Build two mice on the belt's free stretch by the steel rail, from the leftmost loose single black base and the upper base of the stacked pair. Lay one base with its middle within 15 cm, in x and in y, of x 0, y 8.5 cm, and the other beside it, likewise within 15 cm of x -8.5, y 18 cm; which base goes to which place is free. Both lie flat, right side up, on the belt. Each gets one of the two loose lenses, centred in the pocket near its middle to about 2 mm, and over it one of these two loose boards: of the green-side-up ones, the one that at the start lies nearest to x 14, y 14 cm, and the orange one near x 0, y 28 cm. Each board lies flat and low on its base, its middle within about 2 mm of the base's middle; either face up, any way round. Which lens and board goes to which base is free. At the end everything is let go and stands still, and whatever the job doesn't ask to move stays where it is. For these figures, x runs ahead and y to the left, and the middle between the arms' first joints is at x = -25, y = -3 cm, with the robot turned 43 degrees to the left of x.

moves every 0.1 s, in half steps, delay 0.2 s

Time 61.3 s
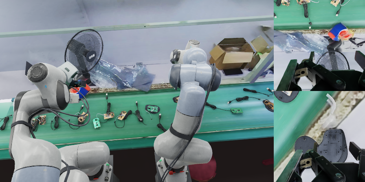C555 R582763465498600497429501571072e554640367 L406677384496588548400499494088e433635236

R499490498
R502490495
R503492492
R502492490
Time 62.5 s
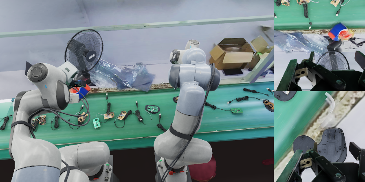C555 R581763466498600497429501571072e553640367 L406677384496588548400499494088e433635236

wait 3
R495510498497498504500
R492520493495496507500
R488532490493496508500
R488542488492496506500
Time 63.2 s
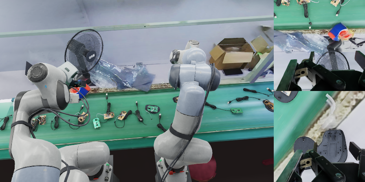C555 R581764465497600496429501570072e553640367 L406677384496588548400499494088e433635236

R492544493494498505500
R493544499496498504500
R496540504
R497534508
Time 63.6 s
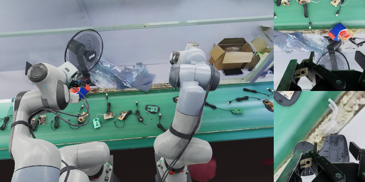C555 R580767463496600494428501569072e553641368 L406677384496588548400499494088e433635236

R499528512
R500524513
R500522513
R499522516
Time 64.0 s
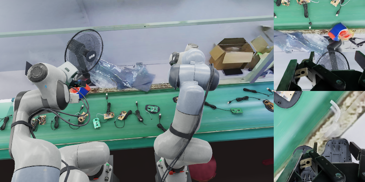C555 R579770461495600492427502569072e553642369 L406677384496588548400499494088e433635236

R499520516
R499518516
R501516515
R501516515
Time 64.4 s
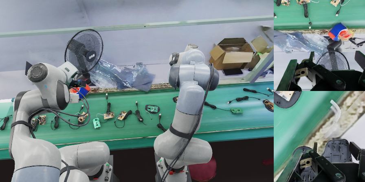C555 R579771461495600492427502569072e553643369 L406677384496588548400499494088e433635236

R501514515
R503512514
R505506511
R504502509
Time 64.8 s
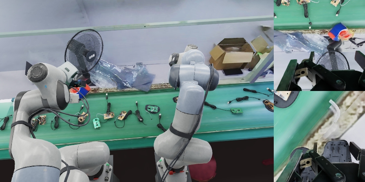C555 R578772462494600493427501569072e554644370 L406677384496588548400499494088e433635236

R502498504
R500496500
R498496496
R497496495
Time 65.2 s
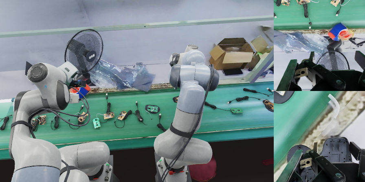C555 R579773464494600494427500569072e555645370 L406677384496588548400499494088e433635236

R496496493
R498496492
R498496492
R499496494
R499496494
R500496496
R500496496
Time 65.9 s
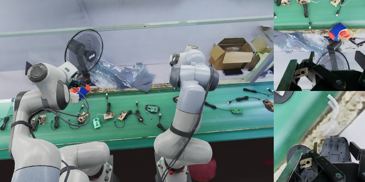C555 R579773464494600493427500569072e555645370 L406677384496588548400499494088e433635236

R500496496
R501496497
R501496497
R500498496
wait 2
R500502496
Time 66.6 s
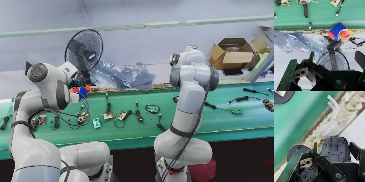C555 R579773464494600493427500569072e555645370 L406677384496588548400499494088e433635236

R500502496
hold
hold
hold
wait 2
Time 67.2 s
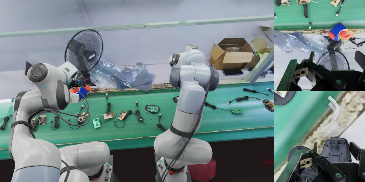C555 R579773463494600493427500569072e555645370 L406677384496588548400499494088e433635236

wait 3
R501500502500500500460
R501500502500500500460
R501500502500500500460
R501500502500500500460
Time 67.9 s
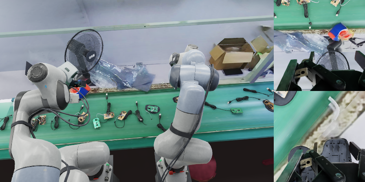C555 R579773463494600493427501569063e555645370 L406677384496588548400499494088e433635236

R501500502500500500460
R501500502500500500460
R501500502500500500460
hold
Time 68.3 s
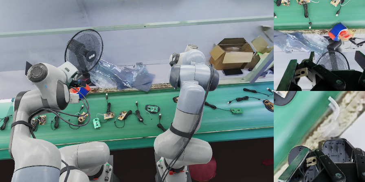C555 R579773463494600493427501569054e555644370 L406677384496588548400499494088e433635236

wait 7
R502486504
R503470505
R490430494499504498490
R477396480499506498490
R433404442499518498490
R395426400498530496490
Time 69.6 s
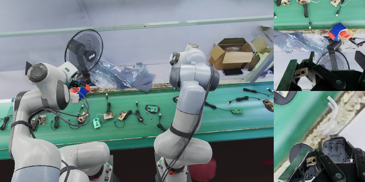C555 R579769464494600494427500569054e554642368 L406677384496588548400499494088e433635236

R363460363497540495490
R349484345499542494490
R349496340501542493490
R356498341501542493490
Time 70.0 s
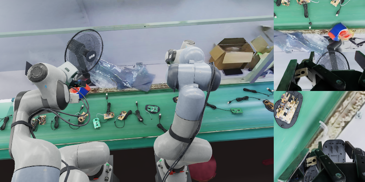C555 R566758455494600494436501577054e548631359 L406677384496588548400499494088e433635236

R364494347502542495490
R366492352504542494490
R368488356504542494490
R366488357504542494490
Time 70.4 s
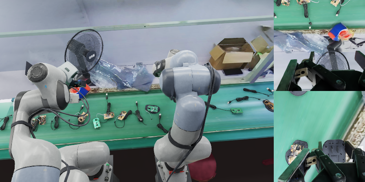C555 R543759434495600494453503588054e540621346 L406677384496588548400499494088e433635236

R363488360504542496490
R363488363506542495490
R363486365507542496490
R365486364507542496490
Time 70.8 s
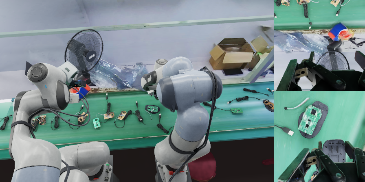C555 R522759414497600494471505596054e536614333 L406677384496588548400499494088e433635236

R366486366507542496490
R368486369507542496490
R369486371507542496490
R368488374507542496490
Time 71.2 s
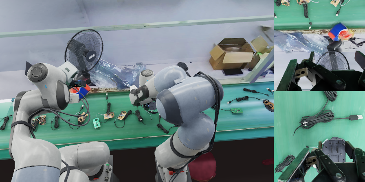C555 R500759395498600495491504600054e534611322 L406677384496588548400499494088e433635236

R382502389508542498490
R396516402508540498490
R429538433506528499490
R454558458504518500490
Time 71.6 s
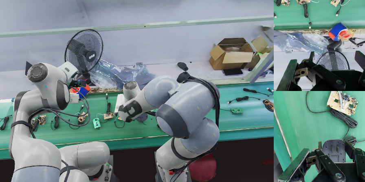C555 R480759376500600498510502599054e531610315 L406677384496588548400499494088e433635236

R475566481503510501490
R486572494498508501490
R487564497498506501490
R490552503498506501490
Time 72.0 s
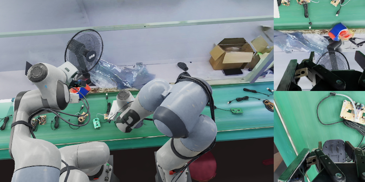C555 R474765369501600501518499598054e527611317 L406677384496588548400499494088e433635236

R488538508499506503490
R485528510499506503490
R483520511
R485516510
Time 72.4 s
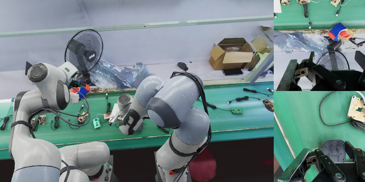C555 R475772367501600500518500598054e524613324 L406677384496588548400499494088e433635236

R484514508
R486514507
R486512507e479508511
R486512507e478508509
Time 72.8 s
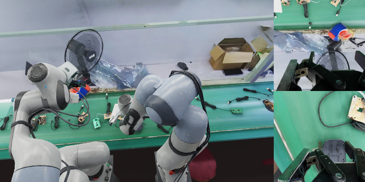C555 R474774368501600499518501598054e522614326 L406677384496588548400499494088e433635236

R482510504
R479508502
R480506501
R482506504
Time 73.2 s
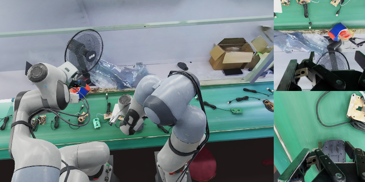C555 R475774368501600500519500598054e521615327 L406677384496588548400499494088e433635236

R487506504
R490506503
R496506500
R498502501
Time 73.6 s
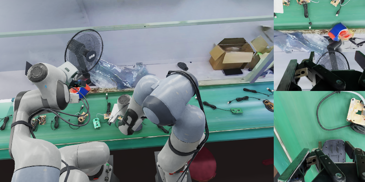C555 R473775369500600500521500598054e520615327 L406677384496588548400499494088e433635236

hold
hold
R502496499
R502496499
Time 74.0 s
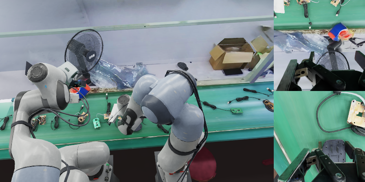C555 R472776369500600499521501598054e519616328 L406677384496588548400499494088e433635236

R502496499
R502496499
R502496499
R502496499
R502496499
R502496499
R502496499
R502496499
R502496499
R502496499
R502496499
R504498498
R503498496
R503500496
R504500496
R504500496
R504500496499500498514
R503500496500500500514
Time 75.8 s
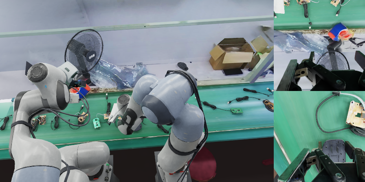C555 R472775369500600500520500598054e520616328 L406677384496588548400499494088e433635236

R502500499500500500514
R500500500500500500510
hold
hold
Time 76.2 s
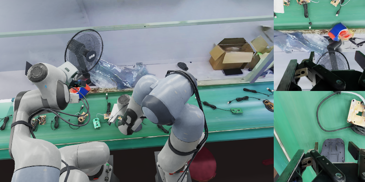C555 R473775369500600500520500598068e520615327 L406677384496588548400499494088e433635236

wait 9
R500486500
R500470500
R506430508500500500476
R513394518502500499476
R544394561502488499476
R575406601503476501492
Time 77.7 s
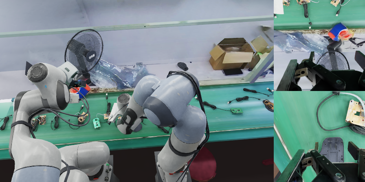C555 R473772369500600499521501598059e522614324 L406677384496588548400499494088e433635236

R603442634503468501500
R617476654500468500500
R617500659499468498500
R611510661496466497500
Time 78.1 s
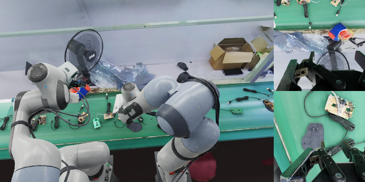C555 R482758381499600501508499600043e532610316 L406677384496588548400499494088e433635236

R606518664498466496500
R603522667496466496500
R604526669496466496500
R605528671496466496500
